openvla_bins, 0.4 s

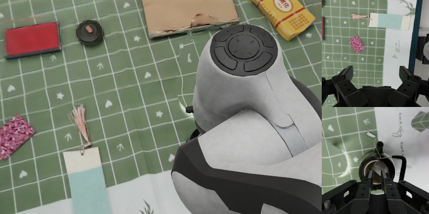R 92 59 718, 2 37 93, 12 92 -37, 15. L -289 44 489, 2 36 93, 31 89 -34, 85. Camera 783, 0 -36 -93

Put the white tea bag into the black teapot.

128 110 82 127 127 128 166 128 128 128 128 128 128 255
